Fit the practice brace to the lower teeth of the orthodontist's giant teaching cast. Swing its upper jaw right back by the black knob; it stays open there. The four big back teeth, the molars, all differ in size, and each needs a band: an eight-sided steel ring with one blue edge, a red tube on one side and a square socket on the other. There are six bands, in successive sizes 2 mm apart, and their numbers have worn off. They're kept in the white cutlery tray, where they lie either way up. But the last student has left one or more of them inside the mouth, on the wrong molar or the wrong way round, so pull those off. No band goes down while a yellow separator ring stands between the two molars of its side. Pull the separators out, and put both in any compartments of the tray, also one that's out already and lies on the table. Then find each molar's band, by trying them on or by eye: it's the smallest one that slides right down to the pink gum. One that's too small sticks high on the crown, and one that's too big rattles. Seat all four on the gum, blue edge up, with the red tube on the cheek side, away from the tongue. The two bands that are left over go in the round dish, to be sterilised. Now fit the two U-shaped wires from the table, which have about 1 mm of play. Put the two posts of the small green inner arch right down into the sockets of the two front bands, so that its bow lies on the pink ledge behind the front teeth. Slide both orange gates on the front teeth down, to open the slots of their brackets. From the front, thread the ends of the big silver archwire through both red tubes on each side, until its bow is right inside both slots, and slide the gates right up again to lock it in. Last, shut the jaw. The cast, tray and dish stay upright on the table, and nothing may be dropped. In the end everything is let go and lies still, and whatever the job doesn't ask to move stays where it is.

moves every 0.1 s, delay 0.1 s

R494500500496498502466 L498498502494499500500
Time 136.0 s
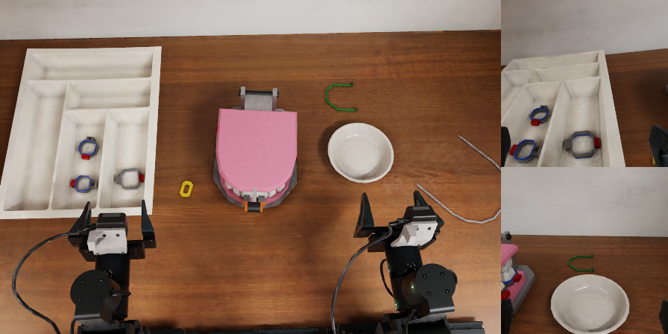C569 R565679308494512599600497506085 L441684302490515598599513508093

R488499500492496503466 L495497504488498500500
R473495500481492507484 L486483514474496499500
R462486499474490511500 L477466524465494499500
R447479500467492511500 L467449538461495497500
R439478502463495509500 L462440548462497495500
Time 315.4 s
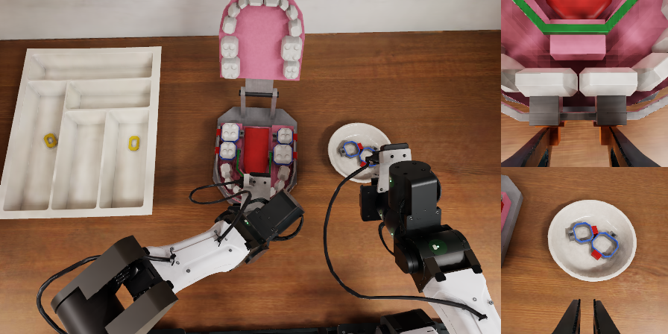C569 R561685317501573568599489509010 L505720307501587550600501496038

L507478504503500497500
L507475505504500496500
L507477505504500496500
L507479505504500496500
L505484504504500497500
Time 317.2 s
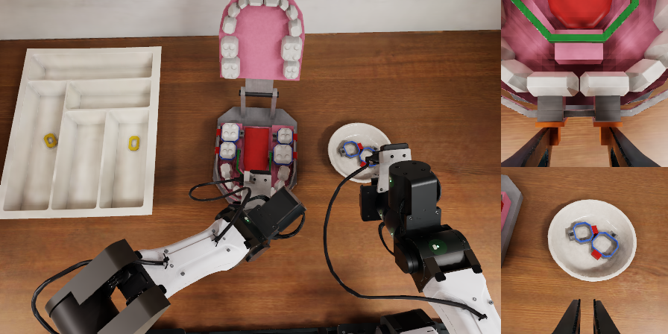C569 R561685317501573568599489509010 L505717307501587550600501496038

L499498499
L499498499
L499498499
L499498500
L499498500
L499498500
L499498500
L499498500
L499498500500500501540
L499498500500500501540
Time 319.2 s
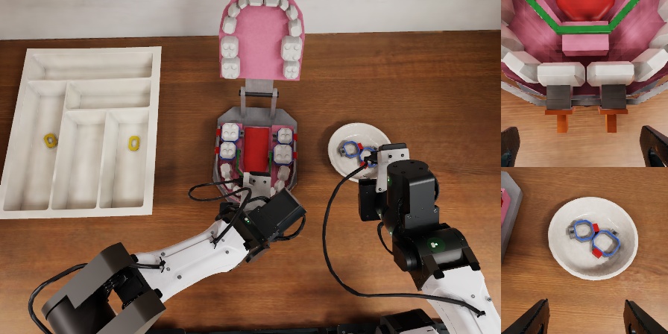C569 R559687318501574567599488511057 L502715305497589546600506495081

R465456546515496498508 L490439502497515496500
R460448553518497499500 L476445502490530495500
R457445556520499499500 L458465496486546495500
R458446556520501500500 L458479492486558491500
R458447555520503501500 L457488485494564484500
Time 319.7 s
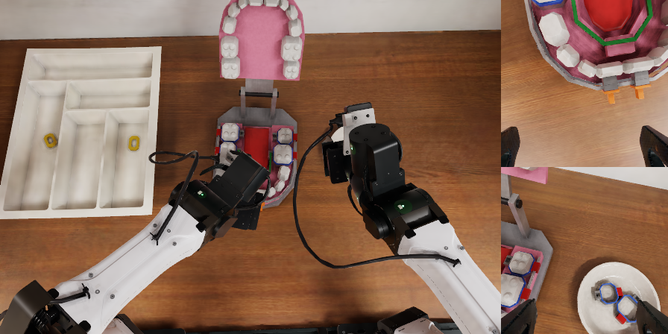C569 R541672339496560580597484517064 L487696307511594532595499469081

R459447554520504502500 L456494479500568477500
R458446554520506504500 L456493476515562469500
R458446553520507505500 L456489478528556460500
R458446553521508507500 L458484481542542458500
R458447552521509509500 L461480486553531457500
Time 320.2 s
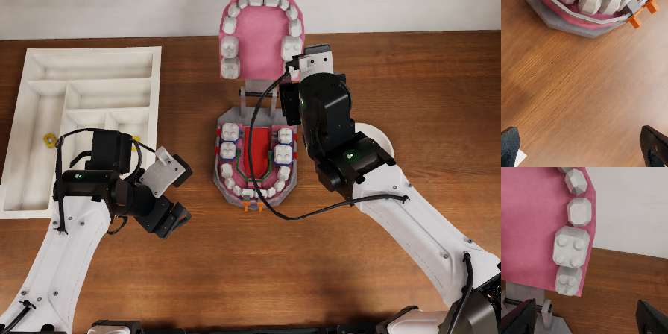C569 R522654363496537593598485510065 L462696301552583519564477427081

R460450550520509510500 L473480491552520464500
R462453548520509511500 L484481496548512472500
R473463543516508509500 L498482501538508483500
R481472538512507507500 L507484502525507491500
R490480534508505505500 L508489500514504494500
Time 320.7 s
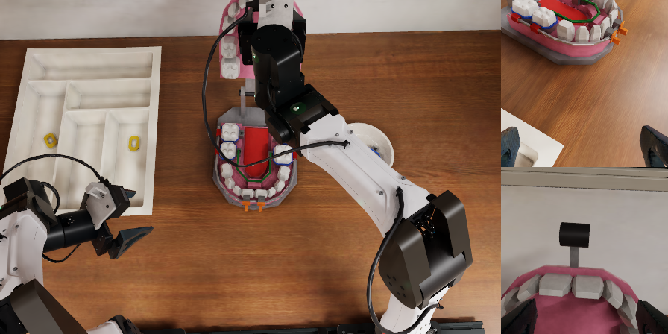C569 R508641383501516599600494500065 L452693299576551540548496412081

R495483531506503504500 L507493499508502495500
R497486529505502503500 L505496498505500496500
R502490530503502503500 L505497498503500496500
R501493527503501502500 L503497498502500497500
R499495523503499502500 L502497499
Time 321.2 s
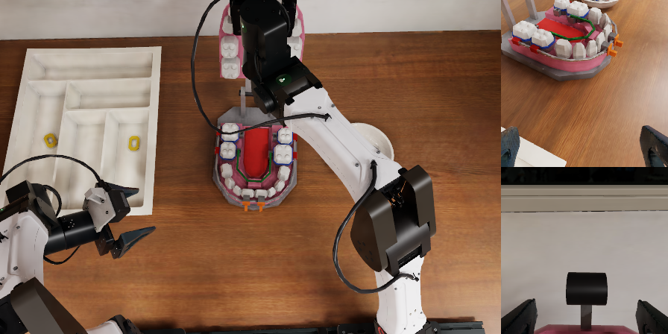C569 R507639395505512599600497496065 L453691299579546541546500411081

R497494513502499502500
R496493507
R496492503
R496493503
R497494502
